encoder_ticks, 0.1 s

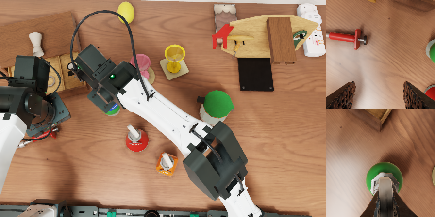R joints 49 124 110 -52 -3 -5, 338 145 129, 23 33 -91, 81 -58 -1, 11. L joints -2 76 66 -70 -5 -35, 251 262 168, 18 10 -98, 56 -83 2, 52. Camera 47 -26 869, 32 1 -95, 3 -100 0
2607,3457,3296,1458,2016,1991,11,2021,2912,2796,1255,1990,1649,52

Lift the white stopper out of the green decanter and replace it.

2607,3486,3364,1408,2016,1991,0,2021,2912,2796,1255,1990,1649,52
